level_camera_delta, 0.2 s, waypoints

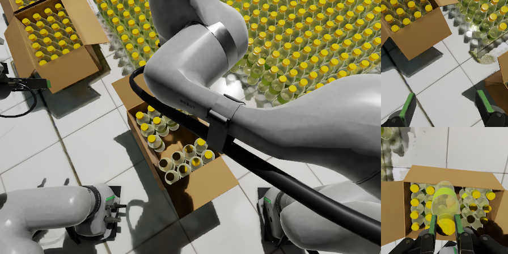R -28 550 284, 2 100 -1, 60 -2 -80, 30. L -488 527 295, 0 88 48, 100 0 0, 91. Camera 929, -4 96 28, 100 4 0

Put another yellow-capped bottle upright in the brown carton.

R490497487502509501470
